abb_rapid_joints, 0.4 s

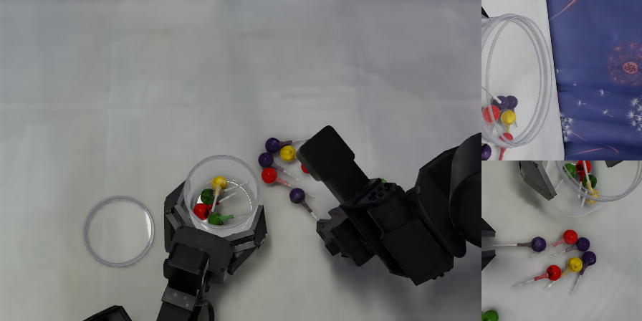R joints -38 -52 66 -120 -99 57 -50, 301 -122 73, 22 19 -95, 61 -79 -2, 14. L joints -1 29 -62 -86 18 -22 34, 358 18 51, 91 -37 -18, -37 -93 0, 99. Camera 157 8 862, 29 -1 -96, -5 -100 0
T_ROB_R: MoveAbsJ [-38.1,-52.1,66.2,-120.0,-99.1,57.0,-50.1], vmax, fine, tool0;
T_ROB_R: g_MoveTo 13.8;
T_ROB_L: MoveAbsJ [-1.5,29.4,-61.7,-86.3,18.0,-21.7,34.4], vmax, fine, tool0;
T_ROB_L: g_MoveTo 98.6;

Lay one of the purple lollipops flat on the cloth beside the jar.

T_ROB_R: MoveAbsJ [-36.8,-53.2,66.8,-120.5,-95.5,55.7,-47.9], vmax, fine, tool0;
T_ROB_R: g_MoveTo 14.8;
T_ROB_L: g_MoveTo 79.5;
